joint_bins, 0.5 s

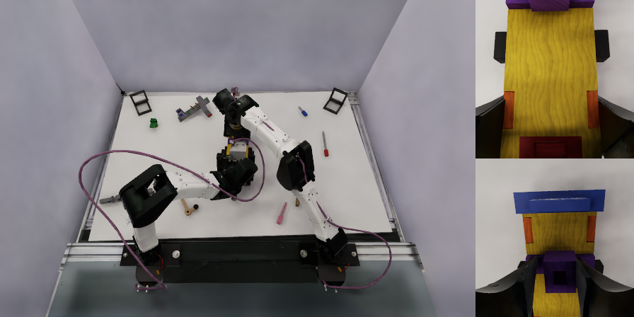R joints 40 141 142 -70 19 40, 431 6 109, 47 -3 -88, -8 -100 -1, 43. L joints -57 104 55 5 -43 -33, 317 10 60, 86 -6 -50, -7 -100 -1, 84. Camera -184 -1 961, 51 1 -86, 0 -100 -1

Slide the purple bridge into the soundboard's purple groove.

128 130 130 127 129 129 198 128 128 128 129 128 128 255
